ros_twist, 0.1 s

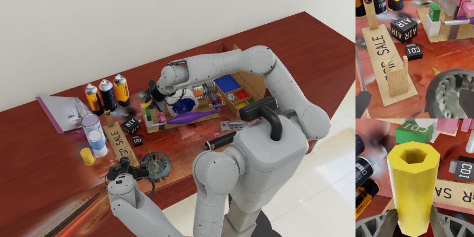R 502 219 206, 39 39 -83, -92 13 -37, 30. L 259 401 195, 75 -33 -57, -39 -92 3, 82. Camera -363 525 1178, 57 -31 -76, -48 -88 0

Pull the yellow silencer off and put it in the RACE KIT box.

right_twist: {linear: {x: 0.011, y: -0.608, z: 0.049}, angular: {x: -0.50, y: 0.23, z: 0.04}}
right_gripper: {position: 0.000}
left_twist: {linear: {x: 0.000, y: 0.000, z: 0.000}, angular: {x: 0.00, y: 0.00, z: 0.00}}
left_gripper: {position: 0.082}
